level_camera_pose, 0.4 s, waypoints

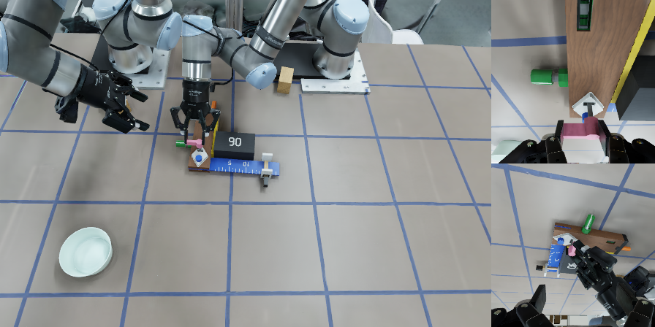R -214 585 479, 65 74 14, -20 0 98, 87. L -113 725 500, -5 78 -63, 100 3 -4, 45. Camera 803, 4 86 51, 100 -5 0
R447646370565574514480500598087 L472681375495578437600503496045

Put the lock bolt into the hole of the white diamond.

R447646370566574514479500598087 L472683375495578438600503496005
